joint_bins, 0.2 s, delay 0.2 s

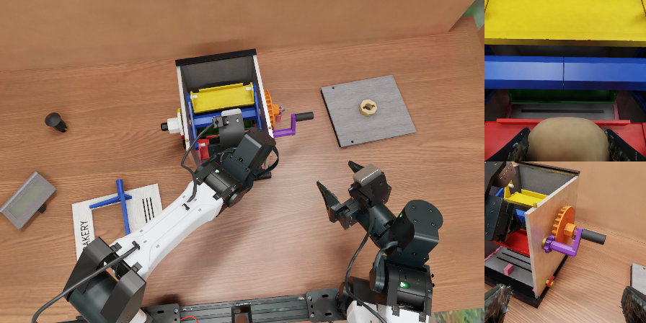R joints -18 30 32 -23 -42 -18, 246 -210 271, 87 41 -28, 45 -89 6, 69. L joints -45 102 75 -23 -36 -37, 391 -4 180, 78 4 -63, 8 -100 3, 47. Camera 54 -9 947, 34 -2 -94, -9 -100 -1

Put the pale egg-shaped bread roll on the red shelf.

128 128 128 128 128 128 193 128 129 125 133 127 128 121
